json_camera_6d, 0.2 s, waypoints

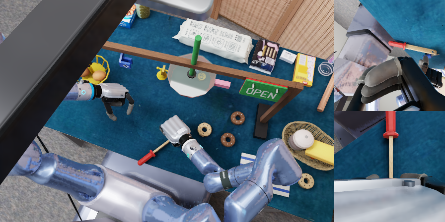R 13 110 1056, -22 49 84, -61 -74 27, 38, tips -23 78 134, -29 133 134, -29 83 76, -47 87 73, -63 88 64. L -168 14 988, 30 92 27, 78 -40 48, 43, tips 33 77 135, 38 139 133, 36 85 76, 53 87 71, 70 91 66. Camera 1083, 0 -35 -94
{"right": {"position": [0.013, 0.110, 1.056], "rotation": [-0.759, 0.459, -0.462, -0.614, -0.741, 0.273], "gripper": 0.038, "thumb": [-0.023, 0.078, 0.134], "index": [-0.029, 0.133, 0.134], "middle": [-0.029, 0.083, 0.076], "ring": [-0.047, 0.087, 0.073], "little": [-0.063, 0.088, 0.064]}, "left": {"position": [-0.168, 0.014, 0.988], "rotation": [-0.548, -0.067, 0.834, 0.781, -0.397, 0.481], "gripper": 0.043, "thumb": [0.033, 0.077, 0.135], "index": [0.038, 0.139, 0.133], "middle": [0.036, 0.085, 0.076], "ring": [0.053, 0.087, 0.071], "little": [0.070, 0.091, 0.066]}}

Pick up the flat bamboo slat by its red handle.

{"right": {"position": [0.008, 0.110, 1.056], "rotation": [-0.754, 0.462, -0.467, -0.620, -0.737, 0.271], "gripper": 0.046, "thumb": [-0.023, 0.078, 0.134], "index": [-0.029, 0.133, 0.134], "middle": [-0.029, 0.083, 0.076], "ring": [-0.047, 0.087, 0.073], "little": [-0.063, 0.088, 0.064]}, "left": {"position": [-0.167, 0.014, 0.988], "rotation": [-0.547, -0.068, 0.834, 0.782, -0.396, 0.481], "gripper": 0.047, "thumb": [0.033, 0.077, 0.135], "index": [0.038, 0.138, 0.133], "middle": [0.036, 0.085, 0.076], "ring": [0.053, 0.087, 0.071], "little": [0.070, 0.091, 0.066]}}
